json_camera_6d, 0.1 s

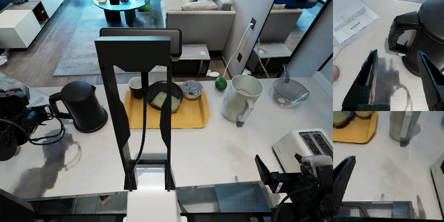R 300 131 468, -1 -53 85, 100 -4 -1, 101. L -434 -12 598, -33 -36 87, 94 -21 26, 45. Camera 708, 2 -62 -78
{"right": {"position": [0.300, 0.131, 0.468], "rotation": [-0.034, -0.844, -0.535, 0.999, -0.037, -0.007], "gripper": 0.101}, "left": {"position": [-0.434, -0.012, 0.598], "rotation": [-0.093, -0.908, -0.408, 0.941, -0.214, 0.262], "gripper": 0.045}}

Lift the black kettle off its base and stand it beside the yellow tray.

{"right": {"position": [0.300, 0.131, 0.468], "rotation": [-0.034, -0.844, -0.535, 0.999, -0.037, -0.007], "gripper": 0.101}, "left": {"position": [-0.439, -0.013, 0.606], "rotation": [-0.101, -0.907, -0.410, 0.935, -0.227, 0.271], "gripper": 0.044}}
